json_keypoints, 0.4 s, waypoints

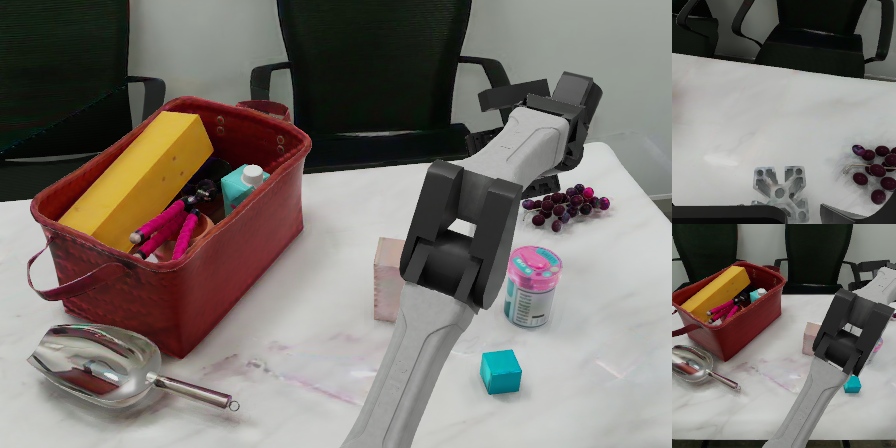R 360 -460 107, 76 -9 -64, -13 -99 -1, 66. Camera -408 224 821, 70 -38 -60, -48 -88 0
{"arm": {"points": [269.1, -448.3, 183.8, 366.1, -417.0, 107.3, 354.8, -502.1, 106.3]}}

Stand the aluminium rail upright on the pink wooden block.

{"arm": {"points": [283.1, -446.5, 175.5, 379.6, -416.1, 98.0, 367.7, -501.1, 97.4]}}
